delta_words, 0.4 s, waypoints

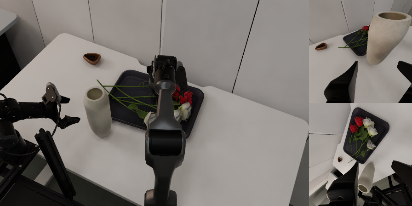R 8 896 774, -9 91 40, 12 41 -90, 84. L -309 1021 778, 73 54 41, 49 0 -87, 100. Camera 1205, 0 78 62, 100 0 0

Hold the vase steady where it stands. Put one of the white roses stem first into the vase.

R left 50 down 100 away 89 tipnear 14 cw 19 tipleft 8 close 4 L right 16 down 12 near 16 cw 5 tipright 1
